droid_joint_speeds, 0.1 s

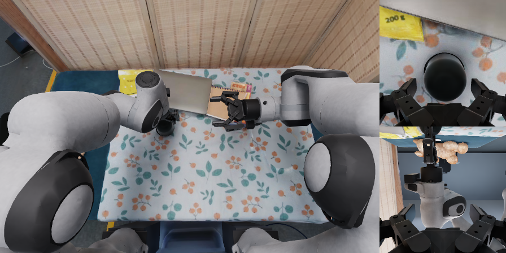R joints -7 19 -5 -133 78 82 -17, 458 -84 238, -4 100 0, -100 -4 0, 85. L joints -2 16 -13 -136 8 151 -69, 486 116 67, -1 0 -100, 5 -100 0, 85. Camera 144 -13 896, 36 1 -93, 0 -100 -2

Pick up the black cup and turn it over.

[0.00, 0.00, 0.00, 0.00, 0.00, 0.00, 0.00, 0.00, -0.03, 0.11, 0.05, 0.02, 0.05, 0.09, -0.03, 0.00]
